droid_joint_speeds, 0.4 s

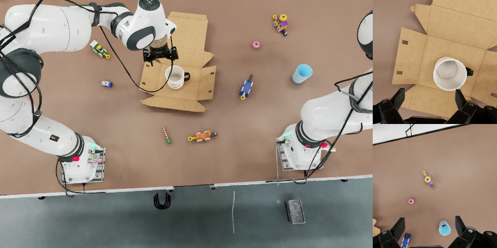R joints -6 3 1 -87 -1 93 7, 587 -575 483, 7 -4 -100, -18 -98 2, 88. L joints -27 8 -25 -126 3 132 -54, 350 106 188, -1 -1 -100, 2 -100 1, 89. Camera -255 16 1139, 31 0 -95, -6 -100 -1

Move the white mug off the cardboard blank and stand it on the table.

[0.00, 0.00, 0.00, 0.00, 0.00, 0.00, 0.00, 0.00, 0.00, 0.00, 0.00, 0.01, 0.00, 0.00, -0.01, 0.00]
